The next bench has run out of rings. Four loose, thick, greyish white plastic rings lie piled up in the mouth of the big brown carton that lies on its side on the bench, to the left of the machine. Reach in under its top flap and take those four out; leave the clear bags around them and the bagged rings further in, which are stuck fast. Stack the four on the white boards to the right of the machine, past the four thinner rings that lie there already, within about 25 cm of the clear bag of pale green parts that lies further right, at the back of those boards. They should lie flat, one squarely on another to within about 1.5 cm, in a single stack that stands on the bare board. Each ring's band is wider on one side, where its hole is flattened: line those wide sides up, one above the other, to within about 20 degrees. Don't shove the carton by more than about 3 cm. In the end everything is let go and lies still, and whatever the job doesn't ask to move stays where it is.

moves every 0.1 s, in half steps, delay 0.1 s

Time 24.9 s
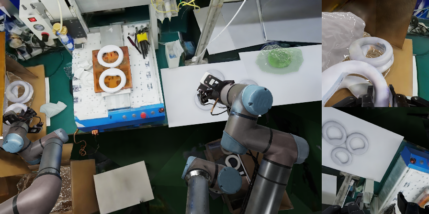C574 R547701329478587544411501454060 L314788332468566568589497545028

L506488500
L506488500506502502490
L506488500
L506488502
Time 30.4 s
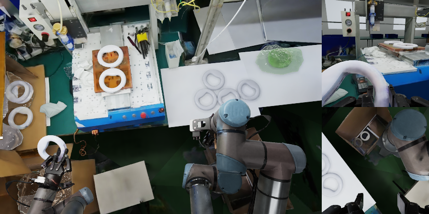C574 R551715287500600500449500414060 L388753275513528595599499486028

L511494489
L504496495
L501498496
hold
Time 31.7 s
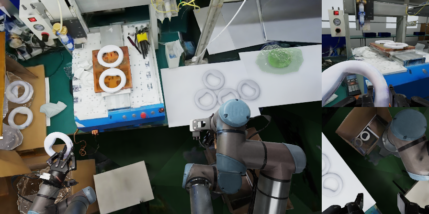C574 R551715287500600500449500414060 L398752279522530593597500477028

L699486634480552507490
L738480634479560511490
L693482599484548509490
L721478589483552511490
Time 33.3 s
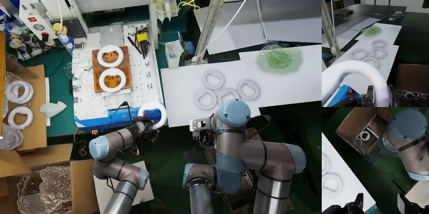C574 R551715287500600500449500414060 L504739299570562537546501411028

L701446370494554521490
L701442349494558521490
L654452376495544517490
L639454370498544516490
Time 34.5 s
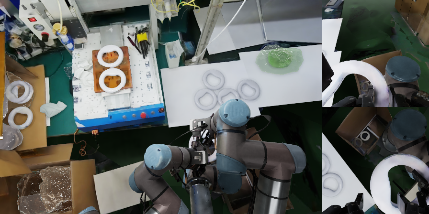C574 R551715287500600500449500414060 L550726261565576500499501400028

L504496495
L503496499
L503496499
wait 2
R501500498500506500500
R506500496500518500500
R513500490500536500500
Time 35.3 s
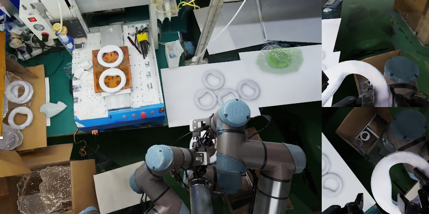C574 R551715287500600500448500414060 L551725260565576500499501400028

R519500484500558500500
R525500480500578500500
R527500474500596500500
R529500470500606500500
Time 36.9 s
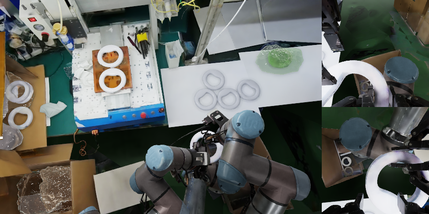C574 R558715279500600500400500498060 L551725260565576500499501400028

L495494507
L491488512501500498490
L485482518503500497490
L483476521
L482472523504500495490
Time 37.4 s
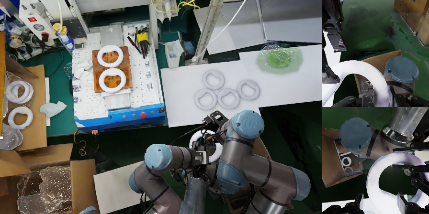C574 R558715279500600500400500498060 L550724261565576500499501400028

L482470523504500495490
L483468521
L484464519
L488462515
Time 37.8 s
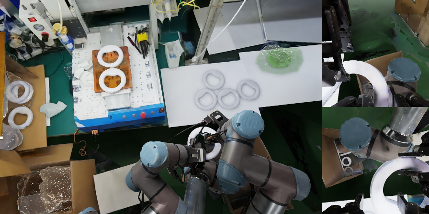C574 R558715279500600500400500498060 L548721264567574501499503400028

L492460510
L495464507
L499466504
R500500500500500500460 L499476502
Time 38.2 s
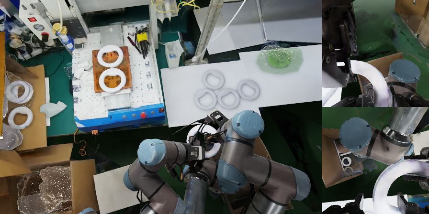C574 R558715279500600500400500498060 L547717265567574501499503400028

R500500500500500500460 L499482502
R500500500500500500460 L499490502
L500494500
R500500500500500500460 L500496500
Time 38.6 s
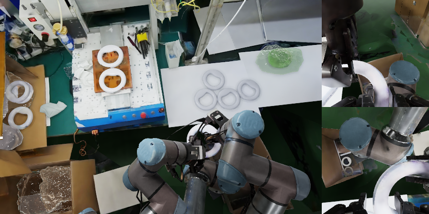C574 R558715279500600500400500498043 L547714265567574501499503400028

R506500500501500498465
R506498502501500498468 L500498500501500498528
R506498502501500498468 L500496500501500498528
R506500502501500498468 L498492499501500498528
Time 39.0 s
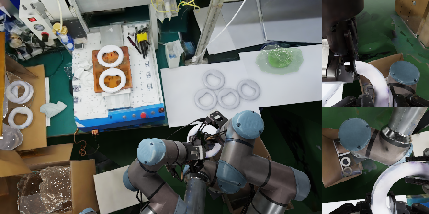C574 R558715278499600500400499498032 L547714265567574502499503400028

R504500501 L494488498501500498528
R506500502500500500470 L491480496500500500521
R508500501500500500471 L487474495500500500505
R511500500500500500471 L485466494
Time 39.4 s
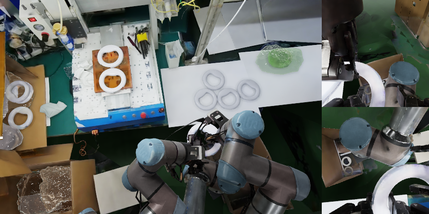C574 R558715279500600500400500498029 L546713265568574502499503400056

R513500499500500500471 L485462494
R511500498 L487468495
R511500498 L487468495
R509500499 L489470496
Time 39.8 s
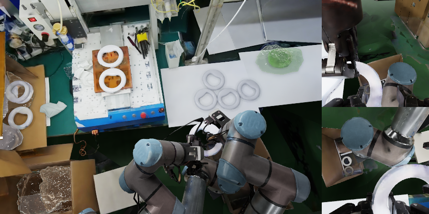C574 R560715279500600500400500498029 L545709264568574502499503400056

R509500499 L489472496
R509500499 L489472496
R509500499 L489474496
R509500499 L491474496
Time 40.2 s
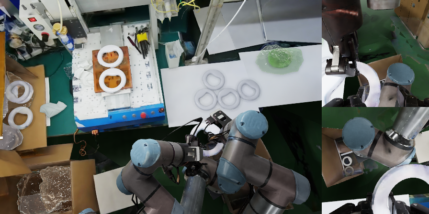C574 R561715279500600500400500498029 L543706264568574502499503400055

R509500499 L491476496
R507500498 L492478499
R507500498 L492480499
R505500498 L492482499
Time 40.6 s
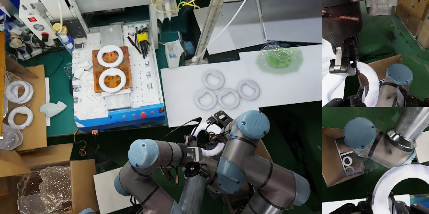C574 R562715279500600500400500498029 L542704263568574502499503400055

R505500498 L493482497
R504500500 L494484498
R504500500 L494484498
R504500500 L496486499
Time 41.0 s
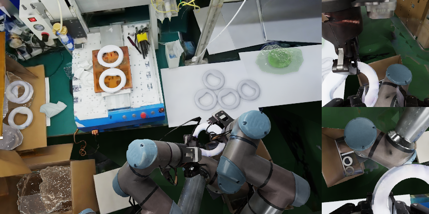C574 R562715279500600500400500498029 L541702263568574502499503400055

R504500500 L496488499
L496490499
L496490499
R503500499 L496490499
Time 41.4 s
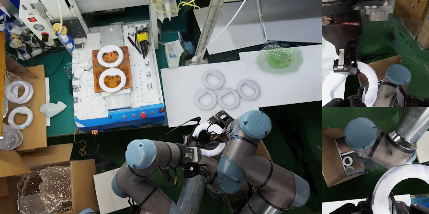C574 R563715279500600500400500498029 L541700263568574502499503400055

L496490499
R503500499 L496490499
R503500499 L496490499
R503500499 L496490500
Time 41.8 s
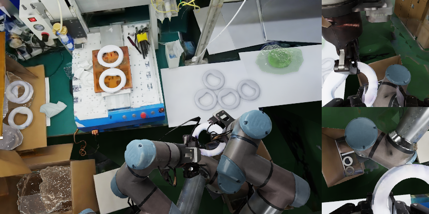C574 R563715279500600500400500498029 L541700263568574502499503400055

R503500499 L496490500
R503500499 L496490500
R504500500 L496490499
L498492499
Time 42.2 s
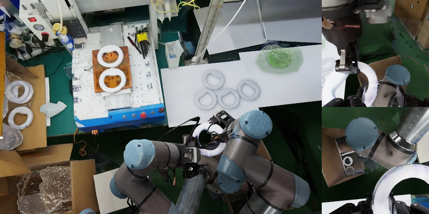C574 R564715279500600500400500498029 L540699263568574502499503400055

L498494499
L498494499
L500496500
hold
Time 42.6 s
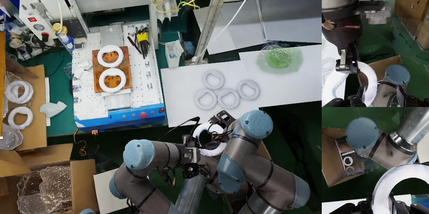C574 R564715279500600500400500498029 L540698262568574502499503400055

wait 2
L498500506
L489508522501496498500
L476520544501488496500
L460536575500480494500
L438556604501472492500
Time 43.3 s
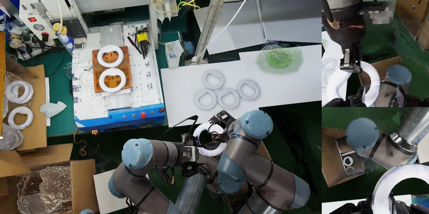C574 R564715279500600500400500498029 L539698265568573503500504400055

L412572631500464489500
L383588652501458486500
L349600666502450484500
L314612672503444482500
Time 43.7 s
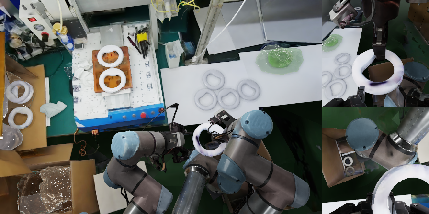C574 R564715279500600500400500498029 L529706279570570513514504401055

L348588631501456486500
L322596626504452484500
L293602617505450483500
L329582590503458486500
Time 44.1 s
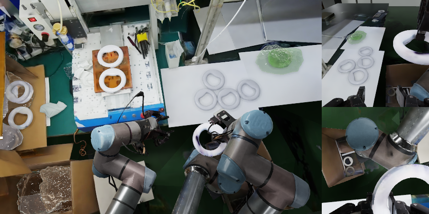C574 R564715279500600500400500498029 L509717298571565529535504406055

L293594584506452485500
L262602570507448483500
L304582550505458487500
L271592537508452486500
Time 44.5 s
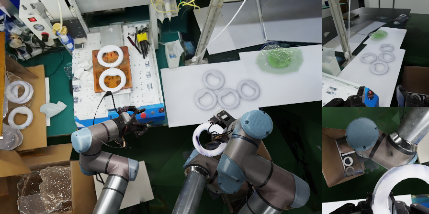C574 R564715279500600500400500498029 L488727308568560542551503414055

L247596515510448485500
L294578505509458488500
L270582483510452487500
L256584458511448487500
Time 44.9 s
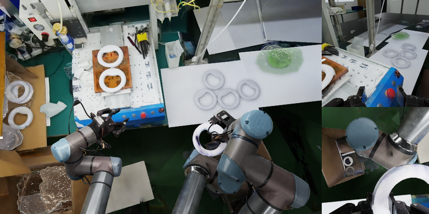C574 R564715279500600500400500498029 L457738312561553559569502427055

L305568460508458490500
L292570440511456489500
L288570417511454489500
L279570394513450488500
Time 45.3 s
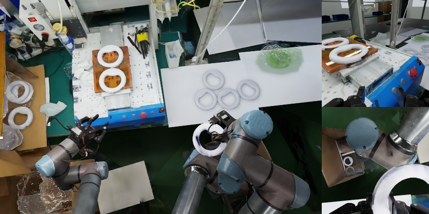C574 R564715279500600500400500498029 L431747308550548572581502442055

L329554409510460491500
L338550398512460492500
L352546390511462494500
L357544382511460494500
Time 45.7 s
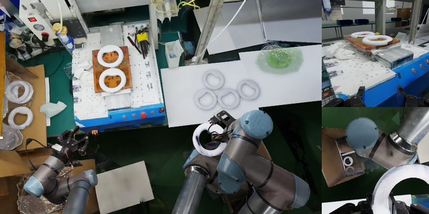C574 R564715279500600500400500498029 L408754297538542582591501458055

L371540381510462495500
L391532389510466495500
L415526404508472497500
L440518427505480498500
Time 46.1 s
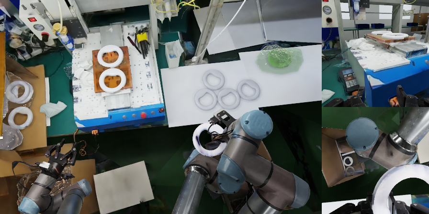C574 R564715279500600500400500498029 L392759283525537589596500473055

L463512453503488497500
L480508473503494499500
L491506486
L497504492
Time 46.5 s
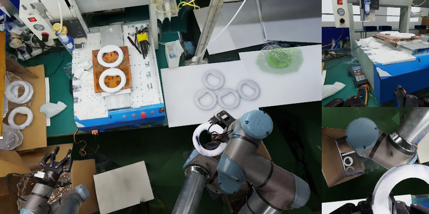C574 R564715279500600500400500498029 L387760276520535592598500479055

L498504495
L499502497
hold
hold
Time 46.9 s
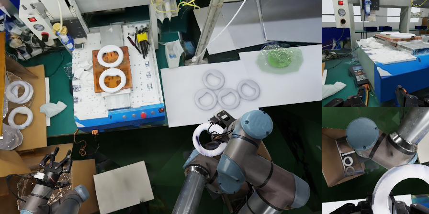C574 R564715279500600500400500498029 L386760276519535592598500479055

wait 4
R504500506500502500490
R520498527500508500490
R541494561500516500490
R572492601500524500490
R605494642500534500490
R641504678499544502490
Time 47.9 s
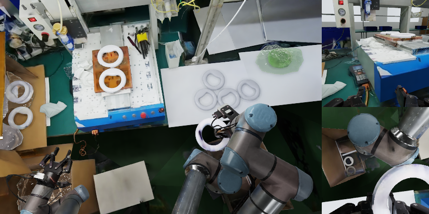C574 R568715285500600500400500503029 L386760276520535592598500479055

R678520709499552502490
R647522667499542502490
R674540680500546500490
R702566691502552501490
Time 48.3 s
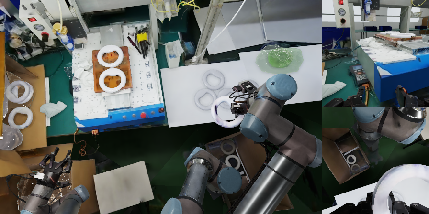C574 R586716307499600500402499522029 L386760276520535592598500479055

R666558653502542501490
R701586667502550501490
R651568619500538500490
R688600634499546502490
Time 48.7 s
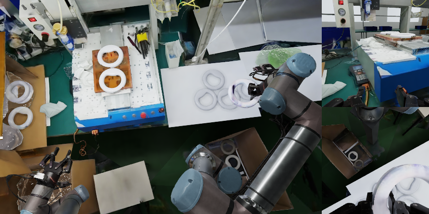C574 R608723327499600500408499540029 L386760276520535592598500479055

R723636643499552502490
R685618615499544502490
R714652618499550502490
R657618581500538500490
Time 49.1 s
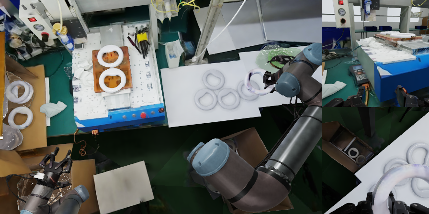C574 R631736343498600500418498557029 L386760276520535592598500479055

R684652583500544500490
R702684577502548501490
R664654558502540501490
R675678552502544501490
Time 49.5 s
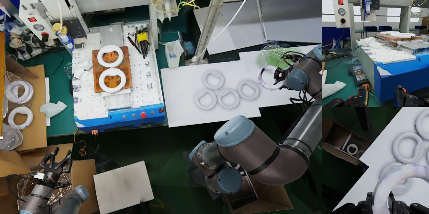C574 R653754354498600501429498571029 L386760276520535592598500479055

R673690540499544502490
R635652529499534502490
R631660521499534502490
R618654512500532500490
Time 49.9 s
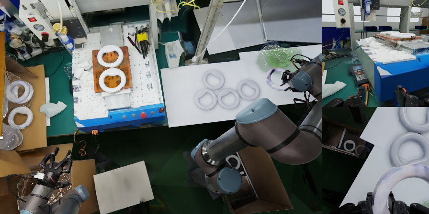C574 R673775359498600501443498582029 L386760276520535592598500479055

R605644507500530500490
R583616502500524500490
R556580500500516500490
R532548500500510500490
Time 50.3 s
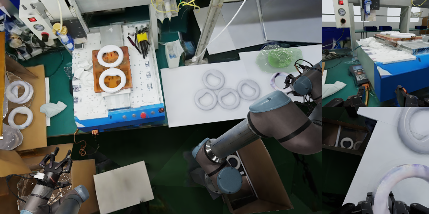C574 R685791360498600501453498588029 L386760276520535592598500479055

R517526500
R508512501
R504506500
hold
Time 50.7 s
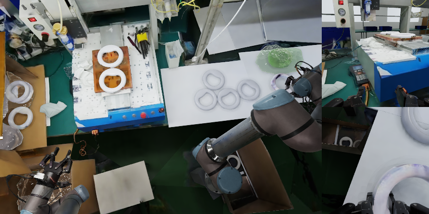C574 R688796360498600501455498589029 L386760276520535592598500479055

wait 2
L488506508498496499500
L456520534492490499500
L408540571483480495500
L354566610472468494500
L305590641464458492500
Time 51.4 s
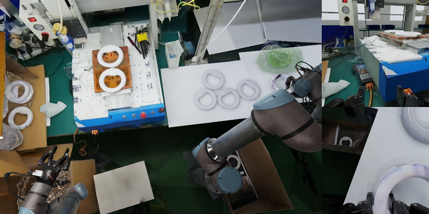C574 R688796360498600501456498590029 L381762279516537591599499483055

L336576616470464495500
L313588626465458495500
L297596629461454495500
L336578601467464496500
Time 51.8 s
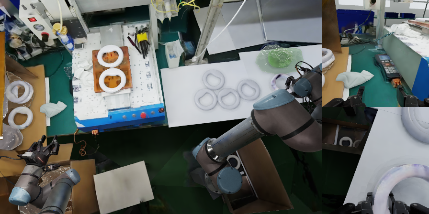C574 R688796360498600501456498590029 L359772295502549587600495500055

L321586602465460497500
L319586594462458498500
L319586590461458500500
L335576577463460501500
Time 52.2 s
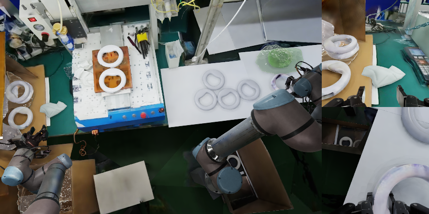C574 R688796360498600501456498590029 L340780306491560579599495515055

L372560557471468502500
L415540536480478501500
L451526520489488502500
L477516510494494500500
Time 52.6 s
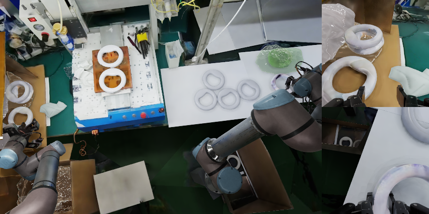C574 R688796360498600501456498590029 L321789315478571567595499532055

L490510505
L497508503
L499506502
L500506500
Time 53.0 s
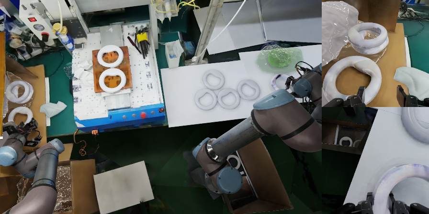C574 R688796360498600501456498590029 L318790316477572566594500533055

L500504500
hold
hold
hold
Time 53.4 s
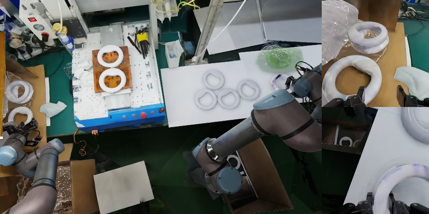C574 R688796360498600501456498590029 L318790316477572565594500534055

hold
R499508502 L494502509497502501512
R499518502 L490506515496506500512
R499528502 L484510524494508500512
R499536502 L480512529492510499512
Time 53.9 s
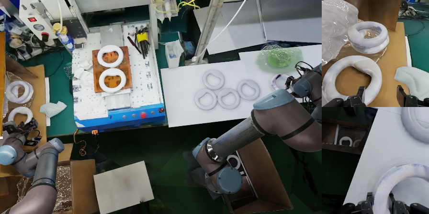C574 R689796360498600501456498590029 L318791317477573565594500533061

R497538501 L477514532493510497500
R497536501 L475516531491510496500
R497532501 L477520532491508496500
R498528499 L479526531491508496500
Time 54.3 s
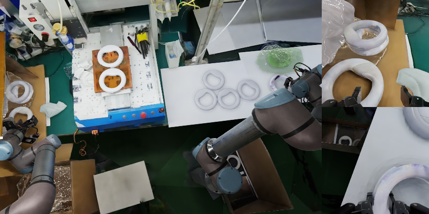C574 R689800361498600501456498590029 L315792321481575563596500529067

R498520499 L483530528492506499500
R498514499 L486534525492504499500
R498510499499500502532 L489536522492502499500
R498506499499500502532 L493538519492502499500
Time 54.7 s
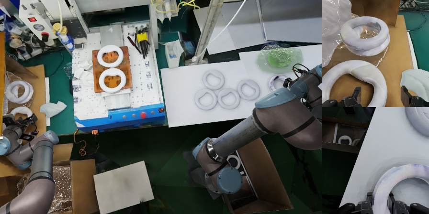C574 R689803361498600501456498590029 L313796324483578561596500526067

R498504499499500502532 L495534517494500498460
R498502499500500500532 L496532516494500498460
R498502499500500500529 L498522510496500499460
R500500500500500500513 L499514508
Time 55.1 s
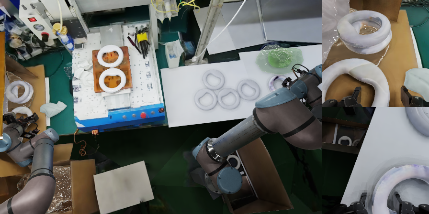C574 R688803361497600501456498590054 L312800327484579559597500526060

R500492500 L500508504498500499460
R500484500 L499504502500500500463
R498476499 L500502500500500500471
R500466500 L500502500500500500471
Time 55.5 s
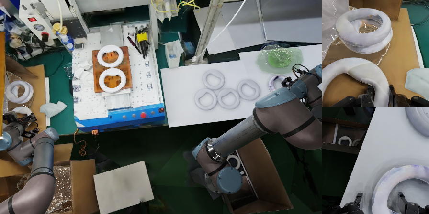C574 R688803360497600501456498590060 L312801327484580558597500526029

R502470501 L500502500500500500471
R502468501 L504494500502500501490
R502466501 L506488500504500501490
R502462501 L509478499507500503490
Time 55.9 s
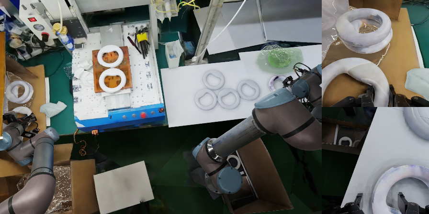C574 R688800360497600501456498590060 L312801327484580558596500526028

R500458500 L513470501510500502490
R500458500 L513462501512500503490
R500458500 L514458501514500503490
R500466500 L513464501512500503490
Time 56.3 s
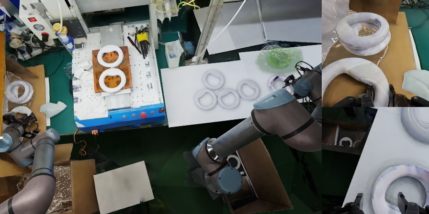C574 R688796360497600501456498590060 L313799327483578561596500526028

R502476501 L510470502509500504490
R502484501 L506476500506502502490
R502490501 L506482500
R502492501 L504484500504502501490
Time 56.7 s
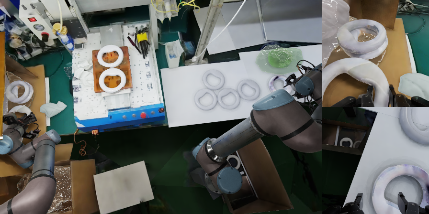C574 R688793360497600501456498590060 L315796327483575564596500526028

R500494500 L504486500
R500494500 L504486500
R500496500 L504486501504500501490
L504486501
